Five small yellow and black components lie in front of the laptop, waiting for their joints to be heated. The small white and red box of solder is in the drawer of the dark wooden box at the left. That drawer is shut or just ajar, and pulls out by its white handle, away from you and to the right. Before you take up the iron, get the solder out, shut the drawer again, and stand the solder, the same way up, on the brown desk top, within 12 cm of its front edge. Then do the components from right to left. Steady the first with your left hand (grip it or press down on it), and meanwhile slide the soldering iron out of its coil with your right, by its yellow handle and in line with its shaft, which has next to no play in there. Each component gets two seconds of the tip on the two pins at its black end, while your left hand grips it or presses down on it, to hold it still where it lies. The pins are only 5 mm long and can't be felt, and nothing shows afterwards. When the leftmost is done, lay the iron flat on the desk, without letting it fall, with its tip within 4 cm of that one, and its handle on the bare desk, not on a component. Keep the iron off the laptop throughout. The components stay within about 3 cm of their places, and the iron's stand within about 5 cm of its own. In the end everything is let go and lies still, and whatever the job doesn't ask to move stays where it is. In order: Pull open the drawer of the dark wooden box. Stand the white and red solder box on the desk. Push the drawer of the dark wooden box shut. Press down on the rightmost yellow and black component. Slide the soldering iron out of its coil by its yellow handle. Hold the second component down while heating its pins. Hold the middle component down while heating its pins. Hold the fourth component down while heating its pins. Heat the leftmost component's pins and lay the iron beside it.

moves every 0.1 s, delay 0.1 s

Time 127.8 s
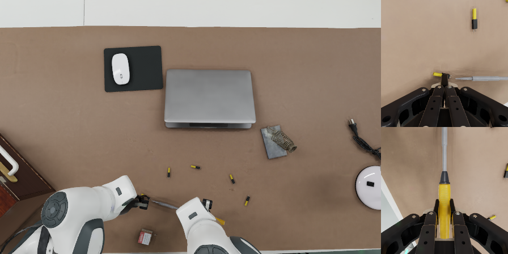C583 R509699203500600501522499597019e592575140 L462712214537593492591462482000e393577142

R496507504 L501510505
R496507504 L501509506
R496507504 L501509506
R496507504 L501509506
R496506504 L501509506
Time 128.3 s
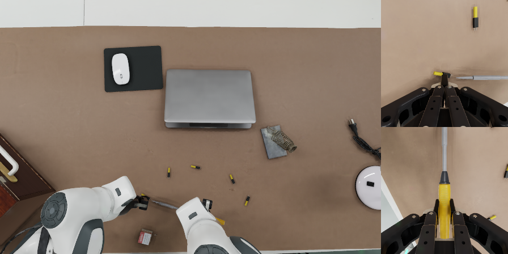C583 R509699203500600500522500597019e591575140 L462712214537592492591462482000e393577142

R496506504 L501509505
R496504504 L501508504
R497502504 L501505503
R498499504 L500505503
